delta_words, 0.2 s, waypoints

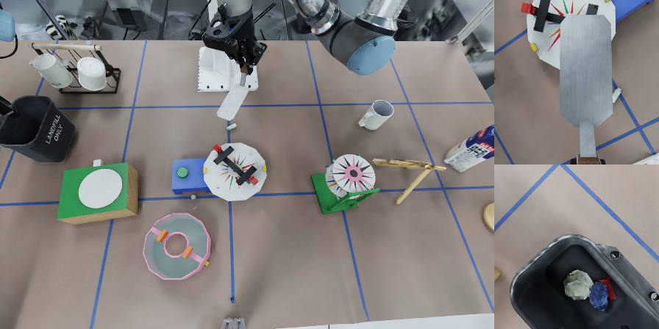R -680 607 444, 0 100 0, -74 0 67, 55. L 20 510 537, 18 98 -2, -87 17 45, 21. Camera 823, 4 91 42, 100 -4 0

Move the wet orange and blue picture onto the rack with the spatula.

R left 1 near 1 open 1 L right 106 up 61 away 18 cw 11 tipright 5 close 21
